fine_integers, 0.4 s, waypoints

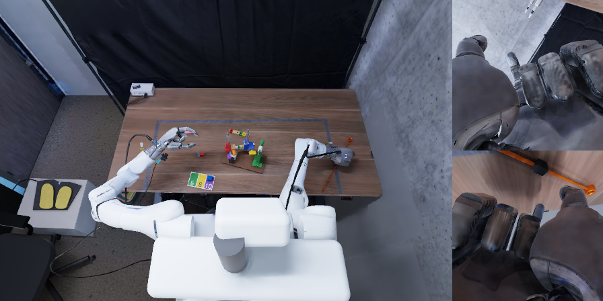R 500 -575 63, 39 -32 -86, 62 79 -1, 32, tips -53 -144 239, -49 -184 239, -25 -147 137, -3 -149 133, 15 -155 126. L 446 204 321, -18 -96 -22, 97 -21 13, 34, tips -73 145 228, -73 188 228, -35 153 129, -16 156 127, 5 164 120. Camera -160 41 1321, 48 2 -88, -1 -100 -2
50046,-57488,6342,8583,24852,-2494,3218,-5305,-14388,23914,-4885,-18407,23908,-2460,-14659,13663,-317,-14859,13336,1501,-15462,12594,44558,20404,32135,15787,11482,-11282,3439,-7335,14454,22751,-7286,18796,22791,-3453,15287,12858,-1574,15577,12667,518,16395,11965

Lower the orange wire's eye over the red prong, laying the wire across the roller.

49722,-57457,1107,8505,24970,-2497,2859,-5192,-14605,23858,-4875,-18382,23901,-2460,-14660,13662,-317,-14859,13336,1501,-15463,12594,44533,20389,32089,15788,11506,-11308,3709,-7331,14471,22747,-7276,18774,22787,-3453,15288,12858,-1567,15563,12687,518,16395,11965
